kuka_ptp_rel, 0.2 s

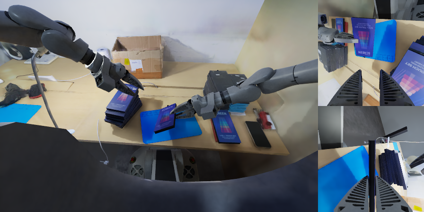R joints 7 -56 -137 -89 -22 40 -14, 184 -46 105, 7 84 -54, 34 49 80, 17. L joints -29 73 129 -108 25 -39 -24, 246 137 213, 23 -56 -80, -10 80 -59, 50. Base. Head 0 47. Camera -234 26 623, 68 0 -74, 1 -100 0

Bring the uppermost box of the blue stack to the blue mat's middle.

R: PTP_REL {A1 0.98, A2 -3.32, A3 0.65, A4 -8.07, A5 -6.55, A6 -8.74, A7 2.58}
R: GRIP(13.0)
L: PTP_REL {A1 -0.12, A2 2.12, A3 1.47, A4 -8.13, A5 -7.25, A6 11.10, A7 -5.30}
L: GRIP(50.7)
